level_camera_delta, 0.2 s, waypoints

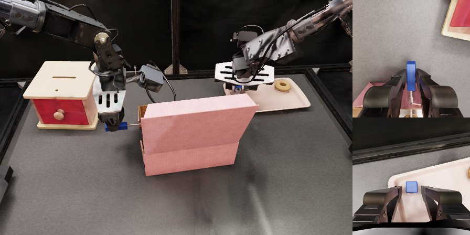R 179 510 668, 7 82 57, 99 0 -11, 32. L -142 460 465, 2 100 0, -17 0 99, 14. Camera 530, 0 69 73, 100 0 0

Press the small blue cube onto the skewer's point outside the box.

R501499502500501500499 L508499501500500500486
